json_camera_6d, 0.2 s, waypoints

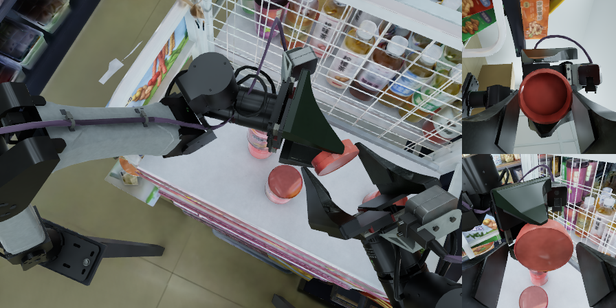R 143 11 464, -41 -91 7, 90 -39 16, 81. L 137 -2 471, 94 27 -19, -8 -37 -93, 59. Camera 732, 0 -28 -96
{"right": {"position": [0.143, 0.011, 0.464], "rotation": [0.120, -0.132, -0.984, 0.904, -0.394, 0.163], "gripper": 0.081}, "left": {"position": [0.137, -0.002, 0.471], "rotation": [0.320, -0.890, 0.325, -0.082, -0.368, -0.926], "gripper": 0.059}}

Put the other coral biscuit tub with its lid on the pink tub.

{"right": {"position": [0.143, 0.011, 0.464], "rotation": [0.119, -0.131, -0.984, 0.906, -0.392, 0.162], "gripper": 0.041}, "left": {"position": [0.137, -0.002, 0.471], "rotation": [0.321, -0.890, 0.325, -0.082, -0.368, -0.926], "gripper": 0.020}}
